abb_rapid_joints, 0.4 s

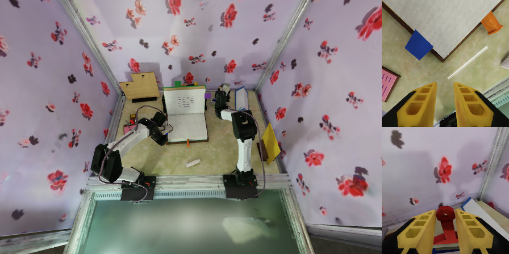R joints 14 125 77 43 33 4, 597 -258 182, 94 -34 -8, -35 -94 -2, 31. L joints -28 81 58 -56 3 14, 234 168 113, 13 -13 -98, -67 -74 1, 26. Camera -167 -2 963, 50 -1 -86, -2 -100 0
T_ROB_R: MoveAbsJ [13.6,125.0,77.1,42.7,33.3,3.9], vmax, fine, tool0;
T_ROB_R: g_MoveTo 31.2;
T_ROB_L: MoveAbsJ [-28.1,81.5,57.8,-56.3,3.1,13.7], vmax, fine, tool0;
T_ROB_L: g_MoveTo 26.3;

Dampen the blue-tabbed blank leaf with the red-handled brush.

T_ROB_R: MoveAbsJ [13.7,126.5,77.9,48.0,29.3,-0.4], vmax, fine, tool0;
T_ROB_R: g_MoveTo 0.0;
T_ROB_L: g_MoveTo 26.5;
